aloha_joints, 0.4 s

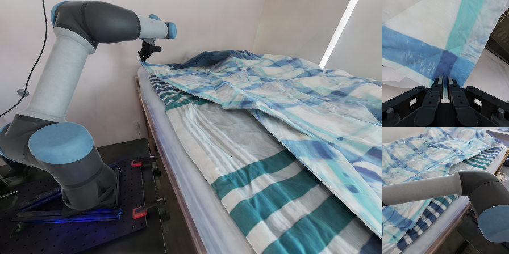R joints -126 -45 48 -103 -57 108, 827 -275 269, 44 35 -83, -62 78 0, 6. Camera -380 -212 466, 77 -29 -57, -34 -94 1
[-2.205, -0.780, 0.832, -1.800, -0.999, 1.892, 0.07]

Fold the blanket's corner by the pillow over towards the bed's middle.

[-2.207, -0.778, 0.833, -1.800, -1.000, 1.891, 0.00]
